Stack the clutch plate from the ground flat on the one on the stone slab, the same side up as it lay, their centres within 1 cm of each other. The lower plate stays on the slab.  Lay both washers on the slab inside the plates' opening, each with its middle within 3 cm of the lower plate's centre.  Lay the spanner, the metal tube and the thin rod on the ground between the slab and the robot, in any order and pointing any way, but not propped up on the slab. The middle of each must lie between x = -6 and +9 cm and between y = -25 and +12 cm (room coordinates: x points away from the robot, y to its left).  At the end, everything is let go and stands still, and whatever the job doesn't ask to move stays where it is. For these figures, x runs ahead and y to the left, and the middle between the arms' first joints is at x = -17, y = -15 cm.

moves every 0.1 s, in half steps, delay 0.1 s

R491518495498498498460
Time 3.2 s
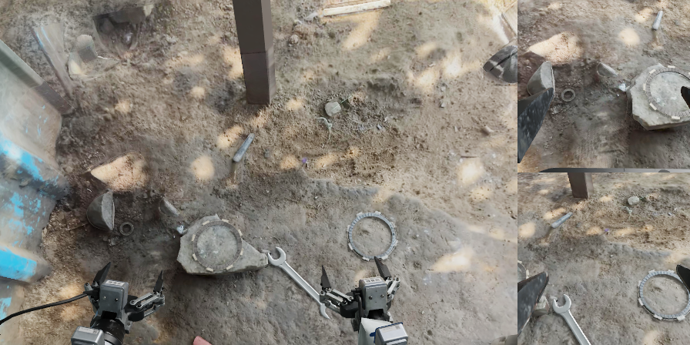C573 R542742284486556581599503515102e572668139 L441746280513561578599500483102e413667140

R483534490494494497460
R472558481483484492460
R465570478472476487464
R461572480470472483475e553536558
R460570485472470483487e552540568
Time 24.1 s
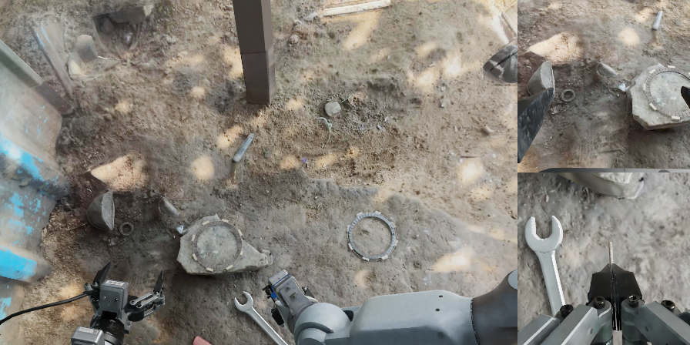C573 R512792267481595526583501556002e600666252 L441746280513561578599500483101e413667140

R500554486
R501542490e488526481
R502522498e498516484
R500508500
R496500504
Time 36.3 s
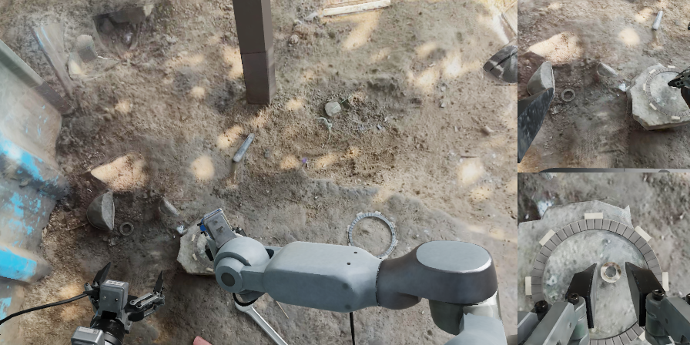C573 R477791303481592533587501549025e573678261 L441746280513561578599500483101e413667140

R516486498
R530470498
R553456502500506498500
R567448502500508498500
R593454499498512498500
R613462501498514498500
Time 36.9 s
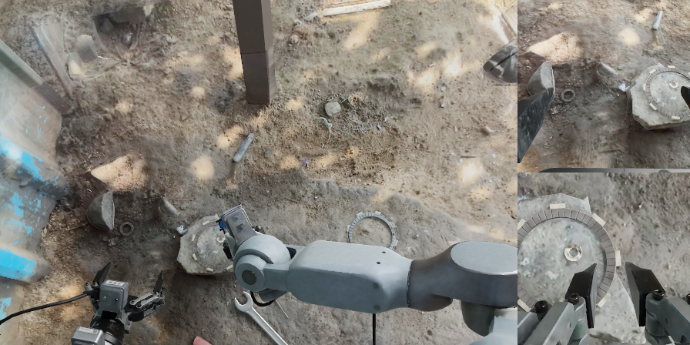C573 R491783302484593533589500545025e584673259 L441746280513561578599500483101e413667140

R629478501498516498500
R633488500498518498500
R635496498498518498500
R633496500498516498500e574464441
R635496500498516496500e567466438
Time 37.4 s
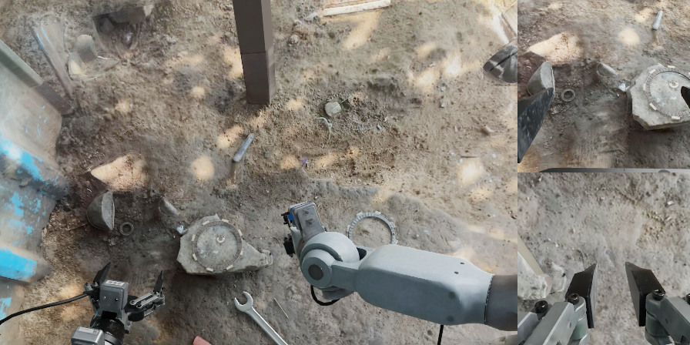C573 R525780303491594533595498531025e606662250 L441746280513561578599500483101e413667140

R637498498498518496500
R634500496498518498500
R637500498498518498500
R631506499498518496500
R625512501500516496500
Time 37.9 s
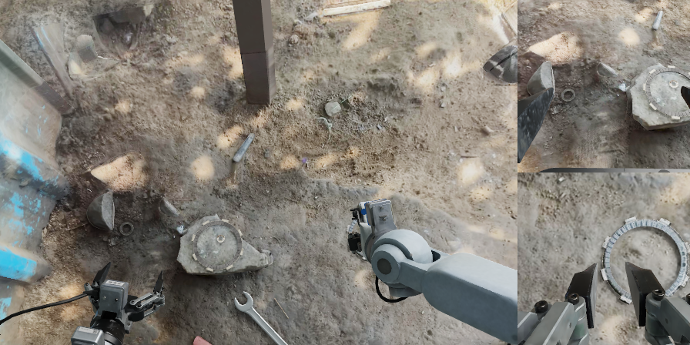C573 R560780302498595532599497516025e620652236 L441746280513561578599500483101e413667140

R599526500500512496500e516492468
R586538498498510496500e505506477
R554542496498506498500
R544540499500504498500
R518524498
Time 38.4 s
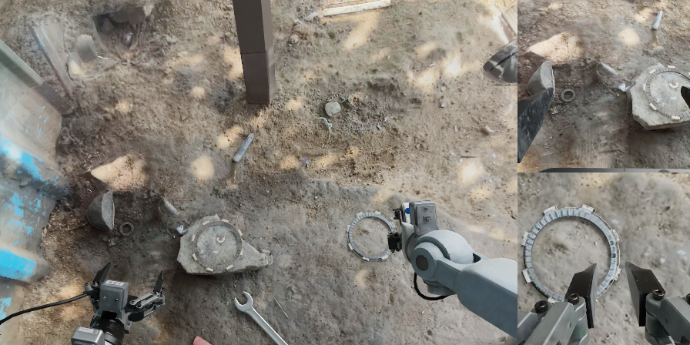C573 R580787303503595531600495507025e623650231 L441746280513561578599500483101e413667140

R507510495
hold
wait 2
R498508502498500498500
R499512506
R499512508496502498500
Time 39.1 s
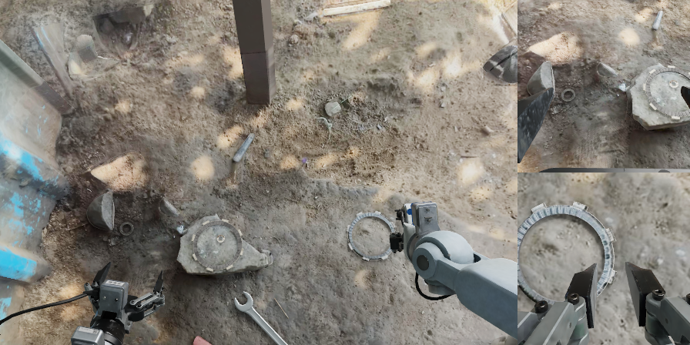C573 R581790303503595531600495507025e622652232 L441746280513561578599500483101e413667140

R503510508496502496500
R501510512
R499510512498502496500
R501510510
R499508510
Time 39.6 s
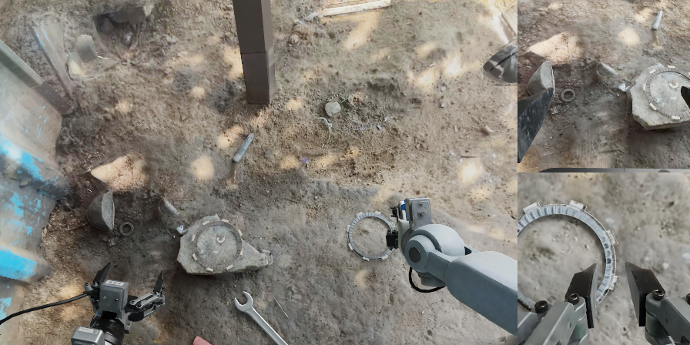C573 R581793304506596528600492506025e619655234 L441746280513561578599500483101e413667140

R505510505
R502512502
R502514500
R502510498
R502508498
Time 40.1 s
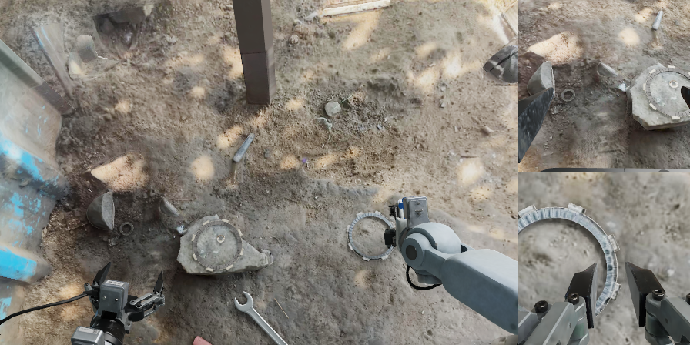C573 R582796305506596528600492506025e618657236 L441746280513561578599500483101e413667140

R500510500
R500510500
R502508498
R502506498
R500508498
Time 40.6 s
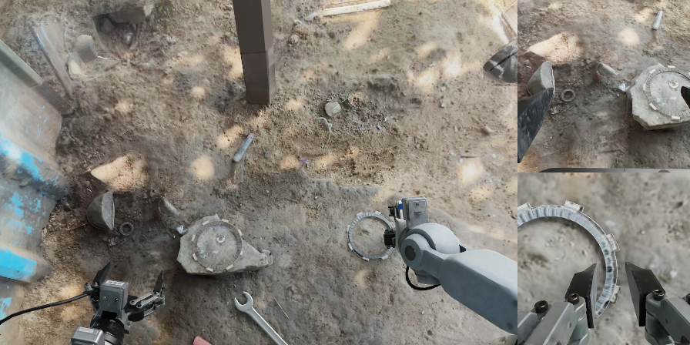C573 R582798305506596528600492506025e617658236 L441746280513561578599500483101e413667140

R500508500
R502508500
R502506498
R500500500
hold
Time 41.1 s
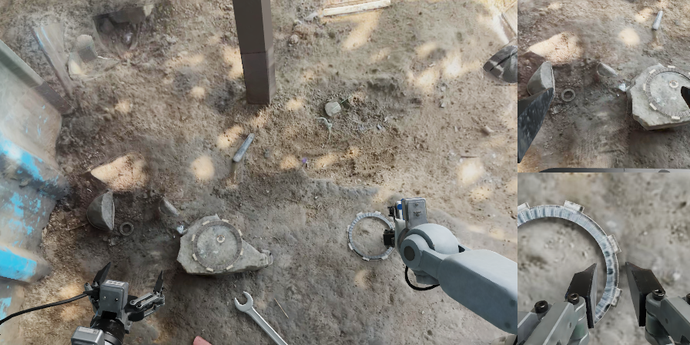C573 R582799306506596528600492506025e616658236 L441746280513561578599500483101e413667140

R500498500
R500496498
hold
hold
R502500500
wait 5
R500502502
hold
hold
hold
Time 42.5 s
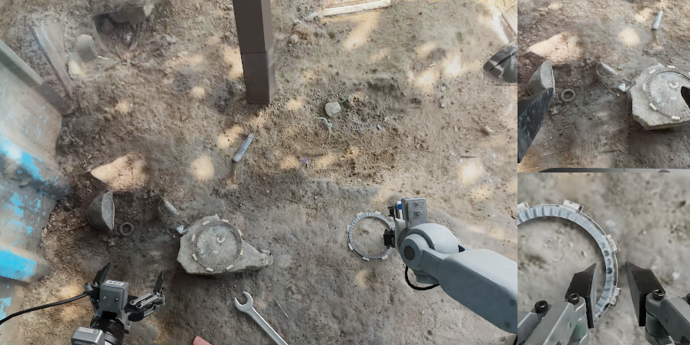C573 R582799306506596528600492506025e616658236 L441746280513561578599500483101e413667140

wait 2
R500502496500500500475
R499502494500500500475
R498502496500500500485
R498500496500500500490
R500500496500500500490
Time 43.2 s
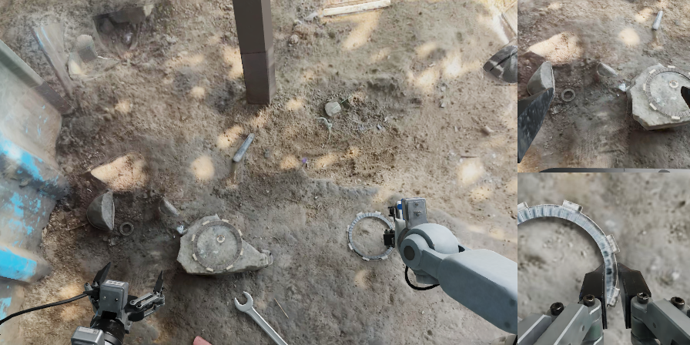C573 R582799305506596528600492505011e617658236 L441746280513561578599500483101e413667140

R498502496500500500490
R498502496
hold
R498500496
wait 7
R494484499
R486466500
R470444503
R459428511502498504490
R430420508502496504490
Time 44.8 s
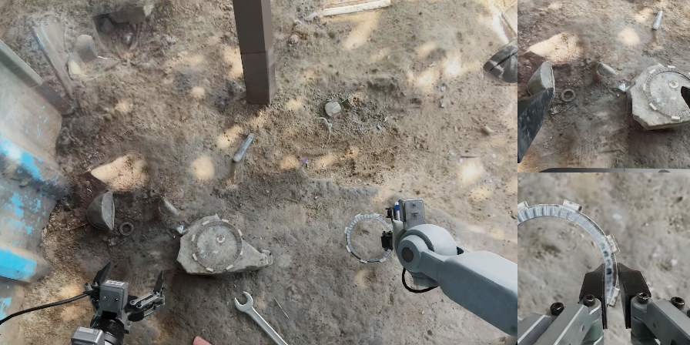C573 R578792303507596527600492505011e618656235 L441746280513561578599500483101e413667140

R414420506502496504490
R380440506503494506490
R370462505505492505490
R359480502505492505490
R365490502503492506490
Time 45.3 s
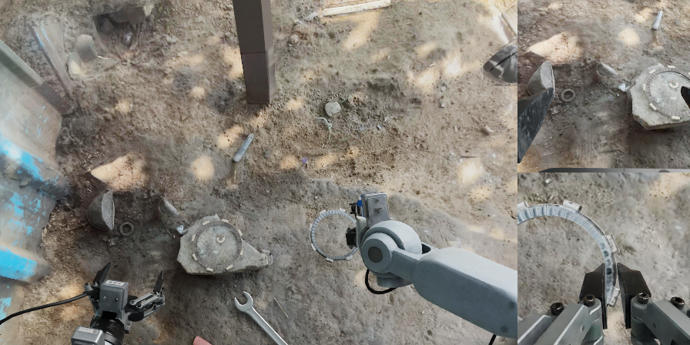C573 R554779303503596528599494509011e616657238 L441746280513561578599500483101e413667140

R363496498503492506490
R367498500503494506490e435562526
R367498496501494506490e428564523
R373500499502494504490
R377504502502494504490
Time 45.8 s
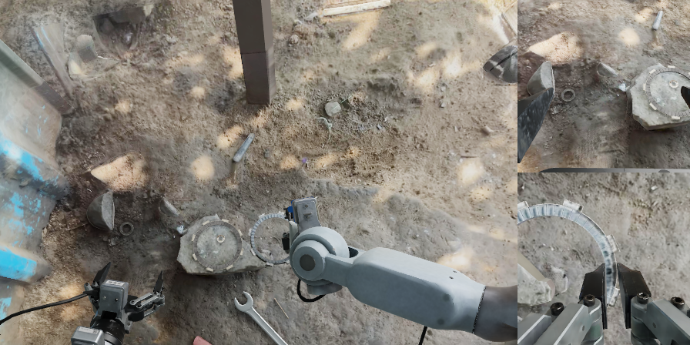C573 R519778301497595530599498515011e600671246 L441746280513561578599500483101e413667140

R383508502502496504490
R405522501502496502490
R419534499
R448542500
R464544502500500500490
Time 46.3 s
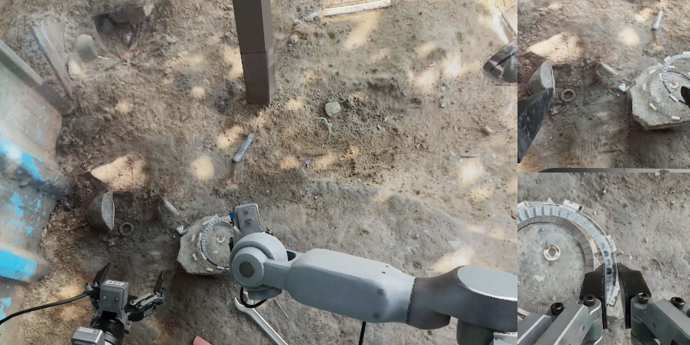C573 R493782301494595531598500519011e582681252 L441746280513561578599500483101e413667140

R482538504
R490530503e481514490
R496516504e491510491
R500506504
R501498508
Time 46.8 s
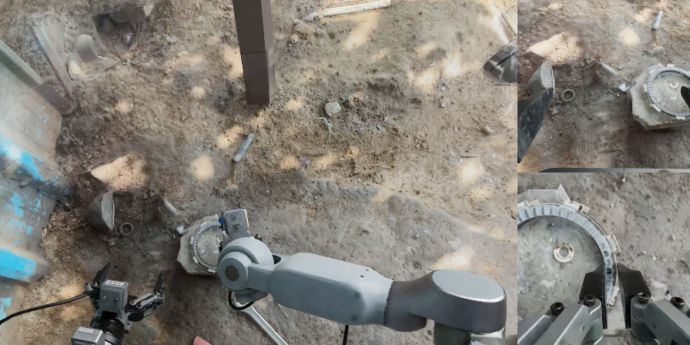C573 R489790300494595531598500519011e575685251 L441746280513561578599500483101e413667140

R499498506
R499498506
R499498506
R499498506
R499498506
R498498504
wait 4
R502500502500498500514 L500500500500500500460
R500500502500498500514 L500500500500500500460
